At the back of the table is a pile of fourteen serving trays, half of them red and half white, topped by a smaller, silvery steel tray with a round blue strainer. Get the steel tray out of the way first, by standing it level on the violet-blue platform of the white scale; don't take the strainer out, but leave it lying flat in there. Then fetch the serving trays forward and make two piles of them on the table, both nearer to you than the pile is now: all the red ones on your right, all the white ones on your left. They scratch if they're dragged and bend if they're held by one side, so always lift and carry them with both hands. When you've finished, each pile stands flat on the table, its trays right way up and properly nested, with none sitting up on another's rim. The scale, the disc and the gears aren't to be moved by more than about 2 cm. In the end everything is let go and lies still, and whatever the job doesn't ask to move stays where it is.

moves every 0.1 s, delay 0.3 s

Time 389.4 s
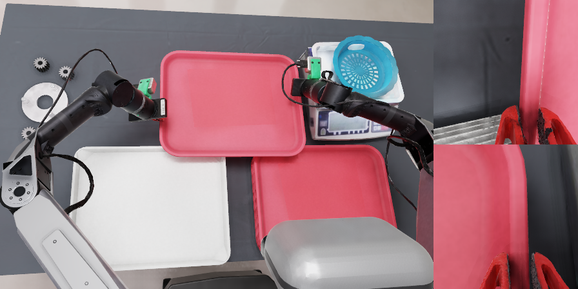C573 R594722364498581558600500502010 L487722329540591507592460503009

R512492492 L510494491
R512493491 L510494491
R512493491 L510494491
R512493491 L510494491
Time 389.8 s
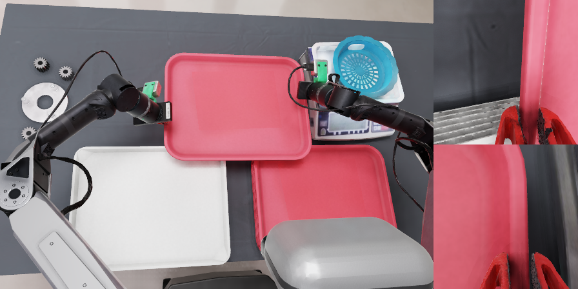C573 R598719360498581558600500502010 L491719325540591507592460503009

R508495495 L507497495
R508495495 L507497494
R510495493 L508496492
R511493490 L510494491
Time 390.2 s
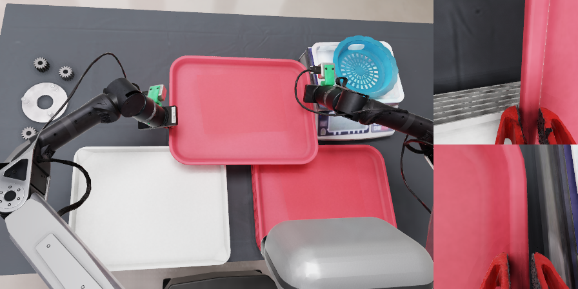C573 R602717357498581558600500502010 L495717322540591507592460503009

R511493490 L511494491
R511493491 L511494491
R512494491 L510494490501499500492
R512493490 L510494490
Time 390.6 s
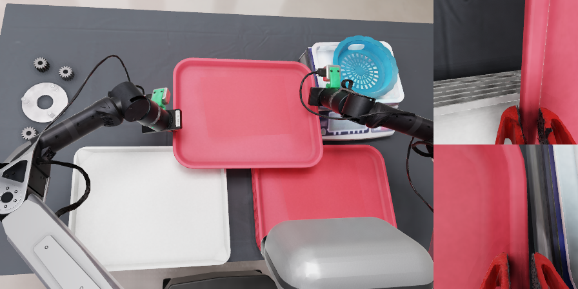C573 R605714354498581558600500502010 L498715319540591507592460503009

R512494490 L510494491
R509496494 L507497495
R509498493 L507498495
R510499491 L509500492
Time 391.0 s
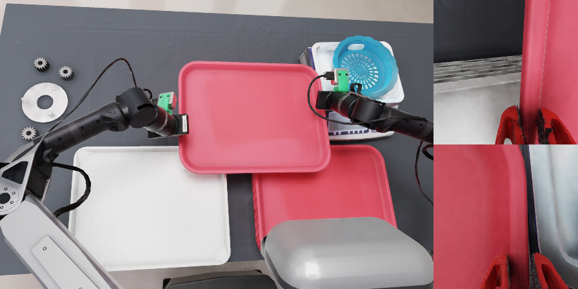C573 R609712350498581559600500503010 L502713315540591507592460503009

R511499489 L511500490
R512500489 L511500491
R513500489 L511500491
R510501492 L509501494
